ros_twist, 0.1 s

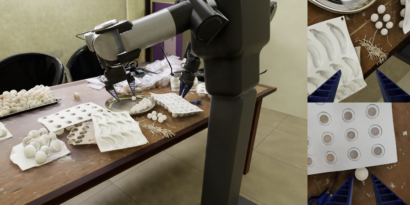R 352 -203 26, 16 34 -93, 91 -42 0, 36. L 313 262 157, -22 -26 -94, -60 -72 34, 69. Camera -464 896 543, 64 -67 -38, -72 -69 0

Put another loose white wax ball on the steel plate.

right_twist: {linear: {x: 0.008, y: 0.009, z: -0.023}, angular: {x: 0.00, y: 0.00, z: 0.00}}
right_gripper: {position: 0.036}
left_twist: {linear: {x: 0.000, y: 0.000, z: 0.000}, angular: {x: 0.00, y: 0.00, z: 0.00}}
left_gripper: {position: 0.070}
